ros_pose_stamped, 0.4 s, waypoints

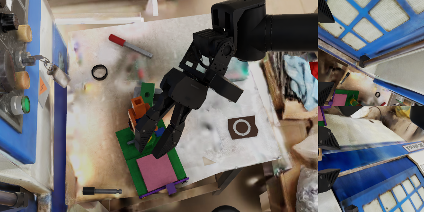R 338 -105 241, -17 87 -46, 62 46 64, 39. L 265 234 528, 54 -9 -84, -16 -99 0, 108. Camera 169 35 1039, 26 -26 -93, -71 -71 0
right_pose: {position: {x: 0.3380, y: -0.1052, z: 0.2414}, orientation: {x: -0.245, y: -0.819, z: -0.460, w: 0.240}}
right_gripper: {position: 0.0389}
left_pose: {position: {x: 0.2653, y: 0.2339, z: 0.5277}, orientation: {x: 0.956, y: -0.077, z: 0.282, w: 0.024}}
left_gripper: {position: 0.1077}

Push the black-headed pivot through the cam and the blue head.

right_pose: {position: {x: 0.3462, y: -0.0592, z: 0.2221}, orientation: {x: -0.098, y: -0.908, z: -0.382, w: 0.141}}
right_gripper: {position: 0.0396}
left_gripper: {position: 0.1078}
